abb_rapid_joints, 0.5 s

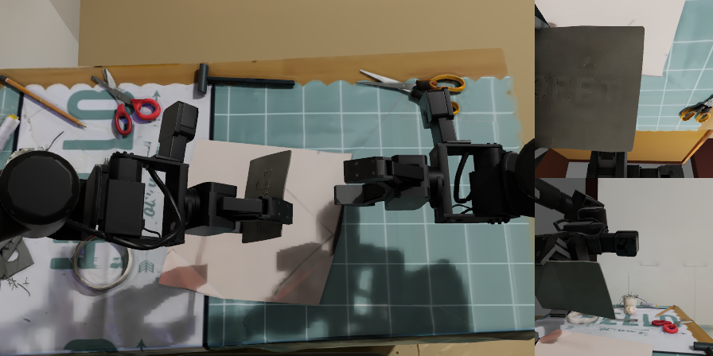R joints 91 -128 -50 -98 -140 26 50, 353 -58 161, 0 100 0, 0 0 -100, 106. L joints 98 122 70 -118 146 23 11, 316 17 119, -1 -81 -59, -3 -59 81, 94. Camera 160 9 872, 27 2 -96, -1 -100 -2
T_ROB_R: MoveAbsJ [90.7,-127.9,-49.7,-98.3,-140.3,26.4,49.9], vmax, fine, tool0;
T_ROB_R: g_MoveTo 105.9;
T_ROB_L: MoveAbsJ [97.6,122.1,69.7,-117.9,146.5,23.2,11.0], vmax, fine, tool0;
T_ROB_L: g_MoveTo 93.6;

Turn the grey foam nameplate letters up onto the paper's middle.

T_ROB_R: g_MoveTo 106.6;
T_ROB_L: MoveAbsJ [92.6,128.3,67.8,-120.9,152.0,18.0,35.5], vmax, fine, tool0;
T_ROB_L: g_MoveTo 75.6;
